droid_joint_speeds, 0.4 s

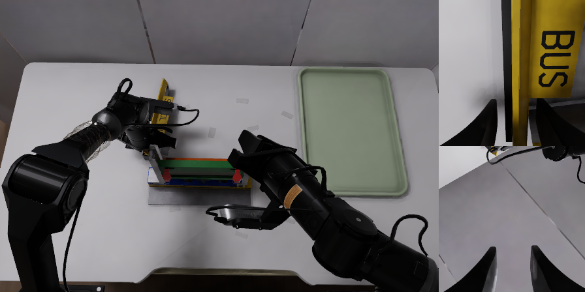R joints 62 68 -63 -46 40 -83, 263 -51 372, 75 45 -48, -8 79 61, 26. L joints -18 123 -80 1 51 -10, 379 183 34, 0 0 -100, -16 -99 0, 30. Camera 32 2 929, 37 0 -93, 2 -100 1

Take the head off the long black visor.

[0.00, 0.00, 0.00, 0.00, 0.00, 0.00, 0.74, 0.01, -0.07, -0.02, 0.00, 0.10, 0.01, 1.00]
